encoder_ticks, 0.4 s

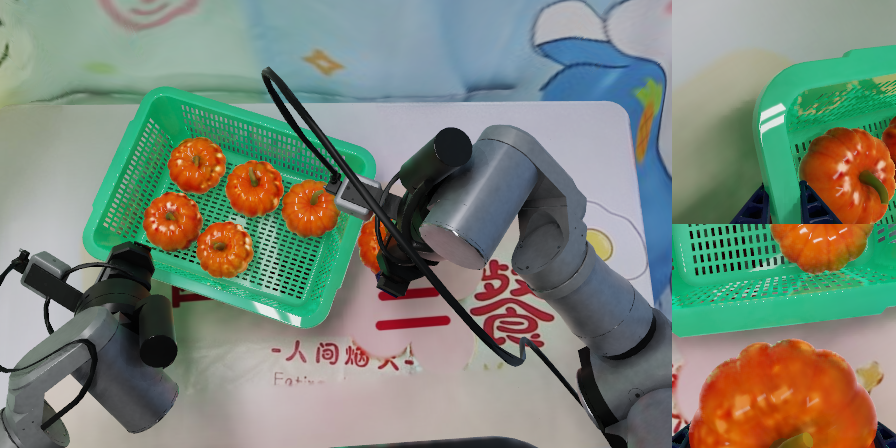R joints -44 -27 25 -107 -49 106 -99, 369 -77 157, 10 27 -96, 88 -48 -4, 86. L joints -16 53 -37 -125 7 83 -28, 385 283 102, 58 25 -77, 75 -53 40, 18. Camera 167 10 1023, 26 -2 -97, -7 -100 0
1543,1744,2331,831,1494,3258,920,86,1863,2650,1628,621,2130,2992,1728,18

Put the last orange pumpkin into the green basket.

1352,1815,2468,1039,1404,3178,768,70,1863,2650,1628,621,2130,2992,1728,7
